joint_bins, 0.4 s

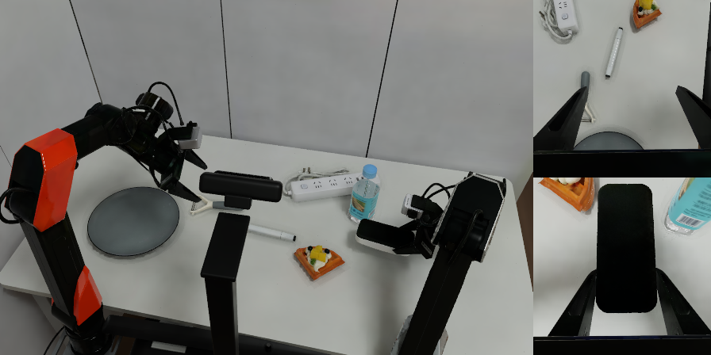R joints -17 112 -77 60 47 -105, 305 -310 69, 11 71 -70, 99 -15 0, 57. L joints -22 91 -85 52 -38 50, 255 139 212, 14 -71 -69, -98 -18 -1, 93. Camera -412 -166 945, 69 16 -71, 22 -98 -1

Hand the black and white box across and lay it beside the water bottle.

127 127 133 123 128 130 44 128 128 128 128 128 128 254
